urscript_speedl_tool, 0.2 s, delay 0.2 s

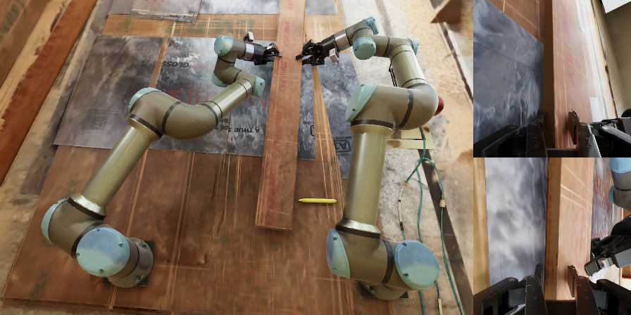R 273 953 994, -81 59 4, -58 -81 9, 34. L 170 953 1016, 78 52 36, 58 -81 -9, 33. Camera 992, -1 88 47, 100 1 0

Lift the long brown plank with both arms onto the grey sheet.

speedl(in_tool([-0.001, -0.009, -0.017, -0.03, -0.02, 0.00]), a=5) # right
rq_move(126) # right
speedl(in_tool([0.008, -0.003, -0.017, -0.01, 0.01, 0.01]), a=5) # left
rq_move(128) # left
